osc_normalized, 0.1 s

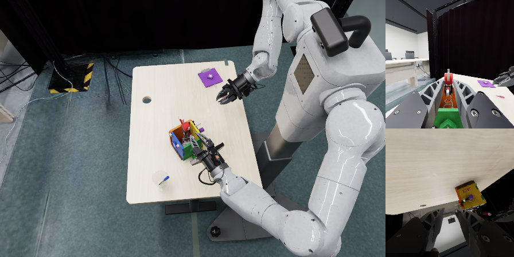R 248 -217 139, 78 28 -56, -14 95 28, 30. L 384 5 208, 46 -89 4, -89 -46 0, 17. Camera 428 470 1071, -4 -50 -86, -100 9 0

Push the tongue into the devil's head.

[-0.022, -0.030, -0.017, -0.019, 0.023, -0.004, 0.23, 0.000, 0.000, 0.000, 0.000, 0.000, 0.000, 0.55]
